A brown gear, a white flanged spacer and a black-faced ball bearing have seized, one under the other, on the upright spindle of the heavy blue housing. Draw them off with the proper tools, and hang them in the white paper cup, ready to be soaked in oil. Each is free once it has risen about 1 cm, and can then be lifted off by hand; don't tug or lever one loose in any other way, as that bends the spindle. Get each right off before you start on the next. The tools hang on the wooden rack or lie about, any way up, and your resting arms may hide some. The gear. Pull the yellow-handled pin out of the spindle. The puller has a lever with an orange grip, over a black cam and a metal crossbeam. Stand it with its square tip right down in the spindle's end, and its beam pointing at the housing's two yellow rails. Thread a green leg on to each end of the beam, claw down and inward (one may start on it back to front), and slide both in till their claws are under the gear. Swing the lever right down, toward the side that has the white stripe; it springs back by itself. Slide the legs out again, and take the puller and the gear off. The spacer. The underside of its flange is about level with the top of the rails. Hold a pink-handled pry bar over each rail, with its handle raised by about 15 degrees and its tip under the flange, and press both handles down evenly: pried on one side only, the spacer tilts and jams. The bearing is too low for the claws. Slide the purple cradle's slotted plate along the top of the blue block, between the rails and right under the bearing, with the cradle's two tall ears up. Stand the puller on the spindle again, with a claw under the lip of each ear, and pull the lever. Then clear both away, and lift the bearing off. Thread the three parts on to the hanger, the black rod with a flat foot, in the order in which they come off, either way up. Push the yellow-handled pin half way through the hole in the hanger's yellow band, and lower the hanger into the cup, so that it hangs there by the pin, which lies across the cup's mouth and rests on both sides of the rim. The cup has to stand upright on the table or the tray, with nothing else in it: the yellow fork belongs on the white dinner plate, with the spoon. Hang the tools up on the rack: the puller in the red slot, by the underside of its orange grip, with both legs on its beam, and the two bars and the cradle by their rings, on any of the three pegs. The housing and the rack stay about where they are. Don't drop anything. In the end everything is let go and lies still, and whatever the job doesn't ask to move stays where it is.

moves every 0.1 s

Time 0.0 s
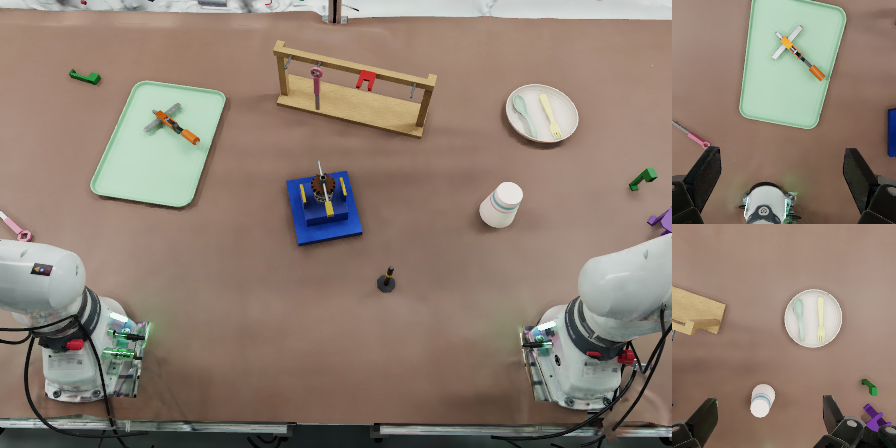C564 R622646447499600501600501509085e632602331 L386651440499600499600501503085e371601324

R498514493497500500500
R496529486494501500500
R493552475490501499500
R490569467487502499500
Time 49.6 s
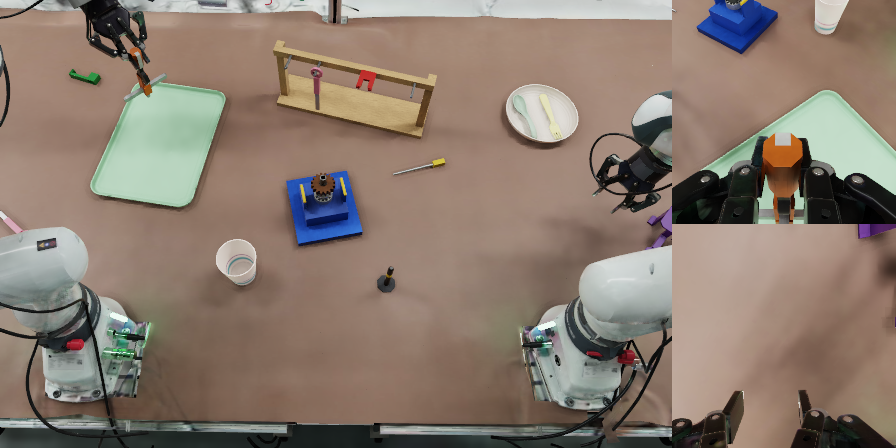C564 R664747382479597487560502420047e645601311 L397707448549569447427499432022e359625371

R573510462510489488500 L567474455493512495490
R570510464511489488500 L567474448493512497490
R568510465510490489500 L565473444493511498490
R559509469509491490500 L562472442493511498490
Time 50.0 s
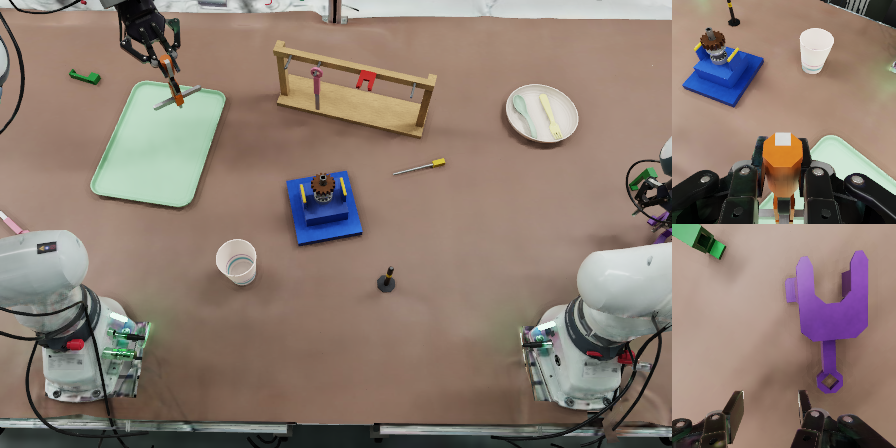C564 R687751372491599495568502427047e646601308 L418699433542564436416499445022e365621368

R552510473507492490500 L561473443493510498490
R535516481504493492500 L560473444493510498490
R520522486501495494500 L561474445493510498490
R508520491499496496500 L561473445492511498490
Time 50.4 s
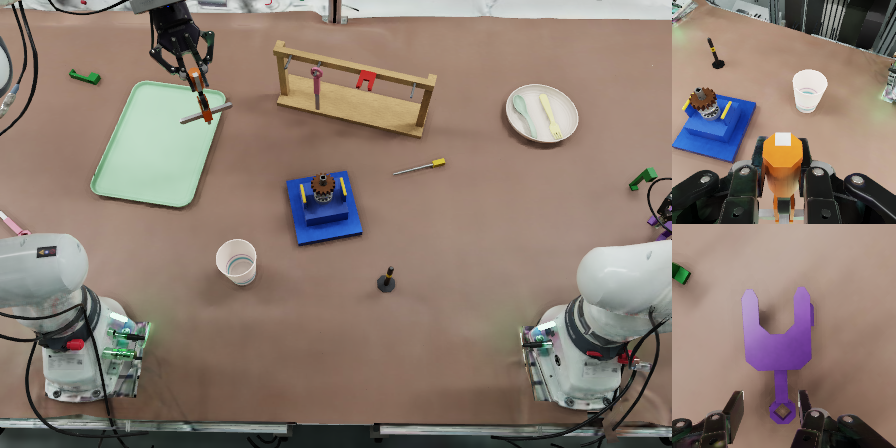C564 R699754366498600500572502430047e648601309 L437690416533559427409499458022e372616362

R501515494499498498500 L562473446492511498490
R497509498 L560474449493511498490
R496505500 L558474452493510498490
R496502501 L550477459493508498490
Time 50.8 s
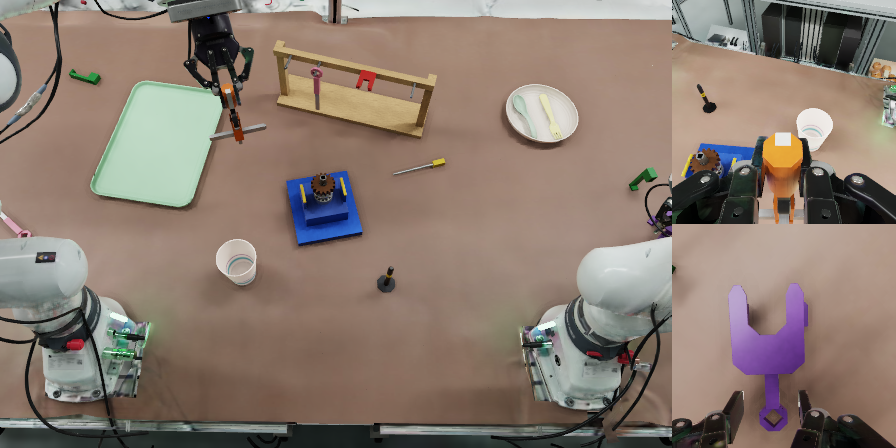C564 R700756365499600499572500431047e649601314 L453683400524555420404500471022e377614360

R496501501 L544478465494507499490
R496501501 L534481476495505499490
R496501501 L527483484495503499490
R496501501 L517486495495500499490
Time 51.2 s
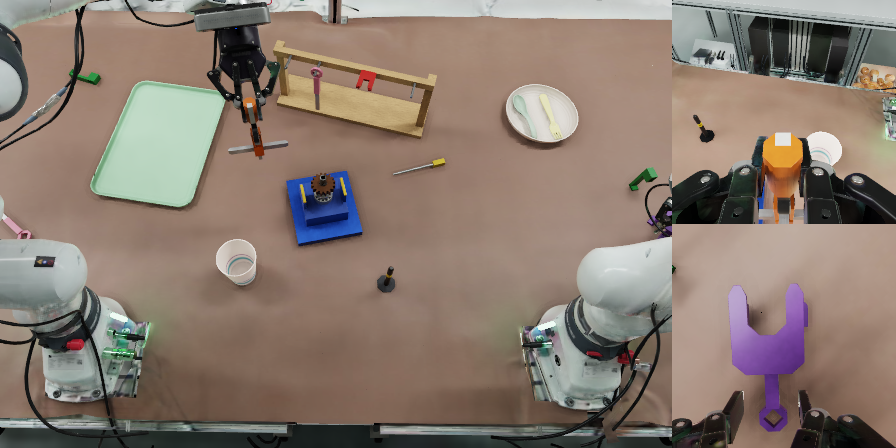C564 R700756365499600499572500431047e649601314 L465679388516553417402500481022e382614359

R496501501 L510490502496498499490
R496501501 L505493507496497500490
R496501500 L504494508496497500490
R496501500 L504494508496497500490
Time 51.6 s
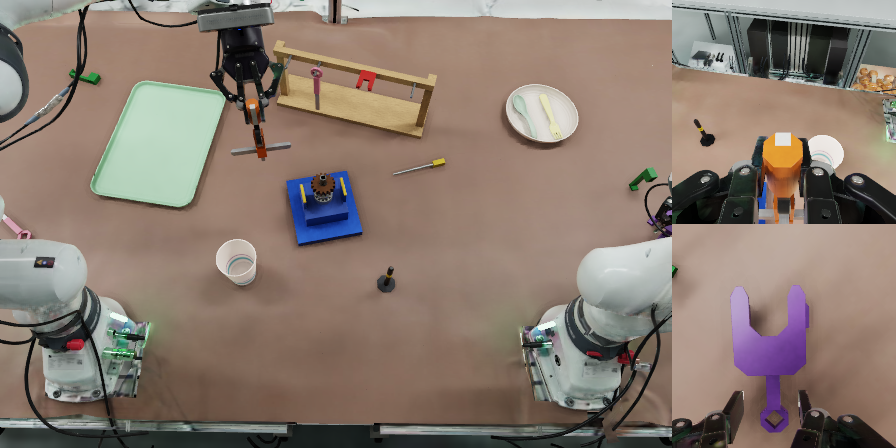C564 R700756366500600499573500431047e649601314 L466678387515553417402500482022e382614358

R496501499 L504494508496497500490
R497501499 L504494508496497500490
R497501499 L504494508496497500490
R497501499 L503495508496497500490
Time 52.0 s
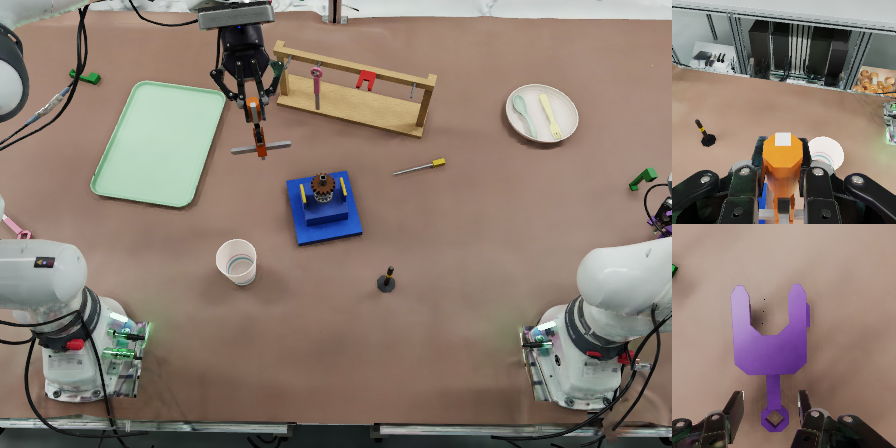C564 R700757366500600499573500431047e649601314 L467677387516552416402499480022e382614359

R497501500 L503497507497498499490
R497501500 L502499506
R498500500 L501500503
L501500502
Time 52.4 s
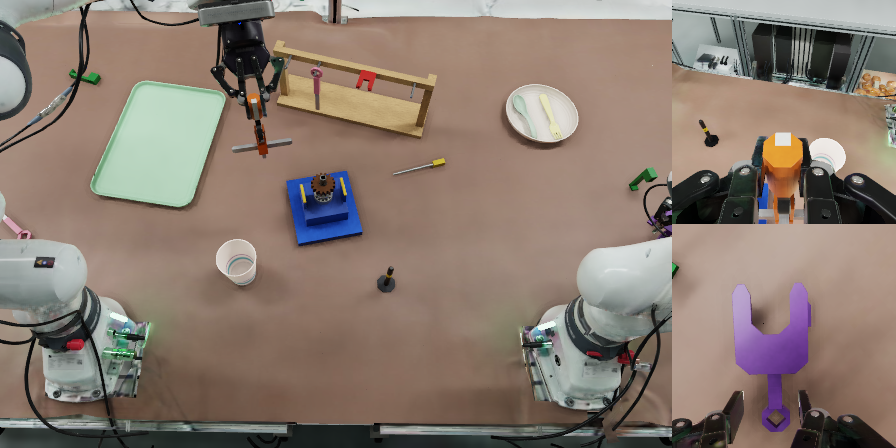C564 R699757366500600499573500431047e649601314 L467677389517551416402500480022e382615360

hold
hold
hold
hold
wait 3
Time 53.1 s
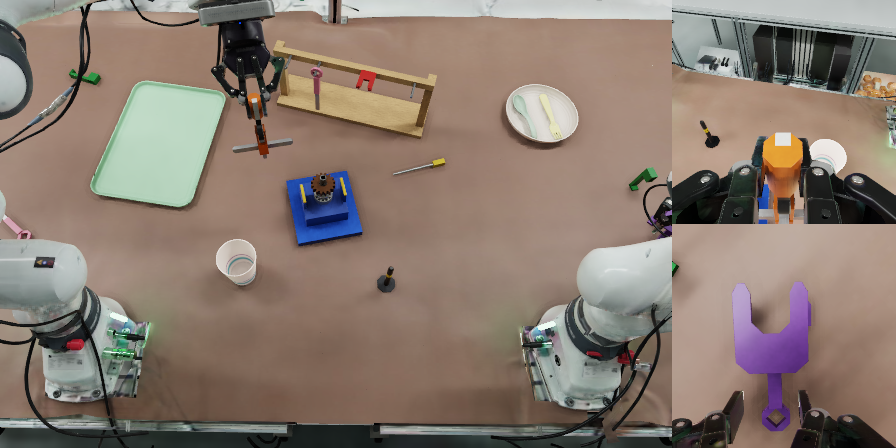C564 R699757366499600499573500431047e649601314 L467677389518550415402500479022e382616361

hold
hold
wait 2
R499508499
R499517498
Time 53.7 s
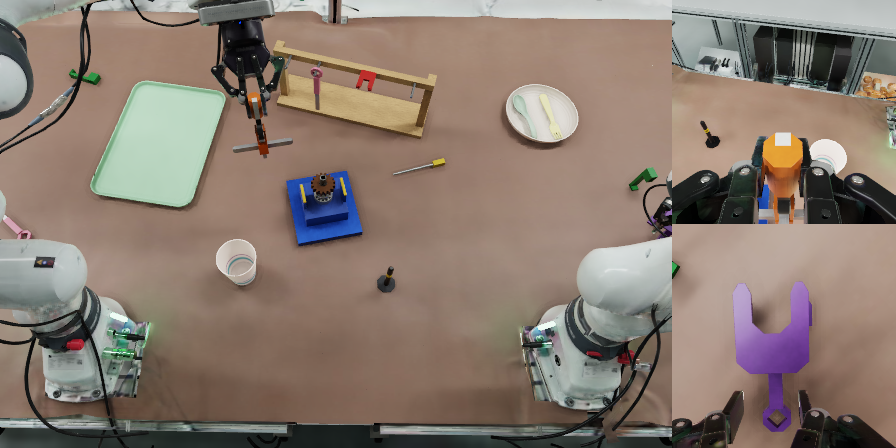C564 R699757366499600501572501431047e649601315 L467676389518550415402500479022e382616361

R500524497500500499500
R502528496498500498500
R505529495496499497500
R507528495495499497500
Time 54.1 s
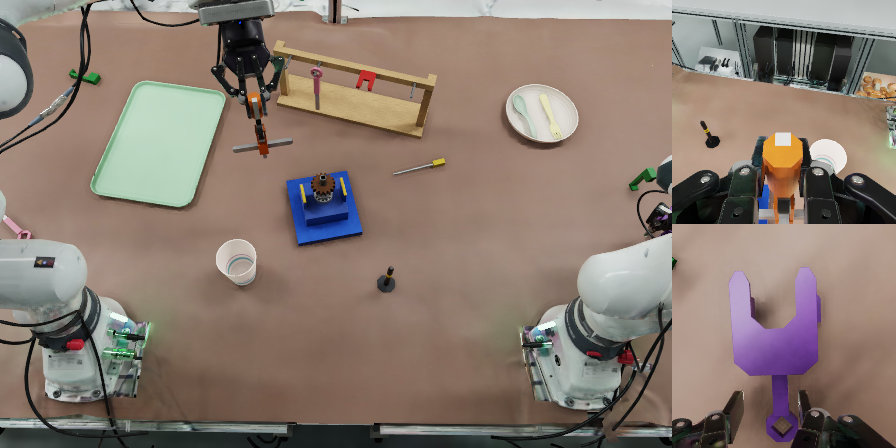C564 R697763365498600505571505430047e649602324 L467676389518550415402500479022e382616361

R507521497494498497500
R508514500495498497500
R509507502497499498500
R508503502
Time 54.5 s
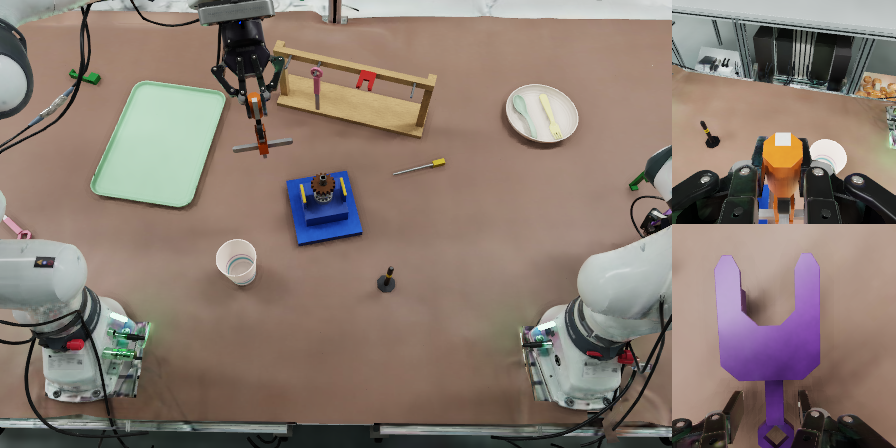C564 R697767364500600501573500431047e648604334 L467676389518550415402500479022e382616361

R507501503
R506501503
R505501503499500500460
R504501504499500500460
